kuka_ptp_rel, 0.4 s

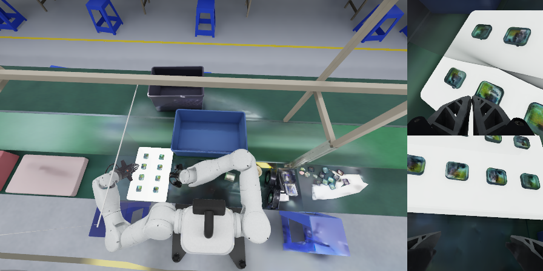R joints 5 -93 -27 -106 99 28 -27, 268 229 106, 20 53 -82, 98 -4 21, 77. L joints 124 -39 -135 -86 -5 -16 -72, 318 503 111, 58 -39 -72, -80 -44 -40, 0. Camera 37 17 1267, 42 2 -91, 5 -100 0

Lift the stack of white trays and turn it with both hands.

R: PTP_REL {A1 -3.86, A2 -11.63, A3 0.38, A4 13.18, A5 3.54, A6 9.09, A7 -0.81}
R: GRIP(78.5)
L: PTP_REL {A1 -2.30, A2 8.08, A3 6.07, A4 14.38, A5 -2.78, A6 -12.81, A7 1.28}
